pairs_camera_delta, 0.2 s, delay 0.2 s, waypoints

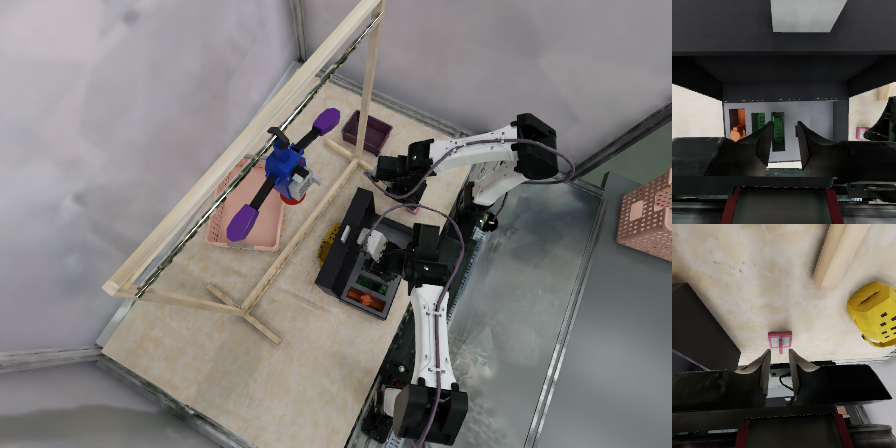R 236 -67 1034, 2 29 96, 46 -85 25, 30. L 100 93 891, -64 -13 76, 43 -88 21, 40. Camera 1007, 0 -31 -95

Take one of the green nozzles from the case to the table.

R: position x=-2 y=-22 z=-68 rotation rx=+0.4 ry=-1.4 rz=+0.4 grip=+1 | L: position x=-9 y=+6 z=-8 rotation rx=-2.4 ry=-4.8 rz=-0.7 grip=+1
